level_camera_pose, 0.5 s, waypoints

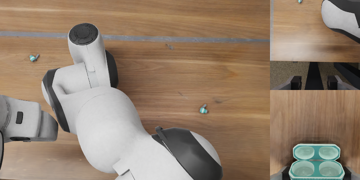R -120 992 429, 0 100 1, 3 1 -100, 61. L -248 708 181, 3 100 2, 100 -3 -2, 35. Camera 1008, 0 93 37, 100 0 0
R470748357500600501503501400061 L438677295503600502600497498035

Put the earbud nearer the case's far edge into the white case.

R476740356500600501528501404055 L432689312504600506599496487042
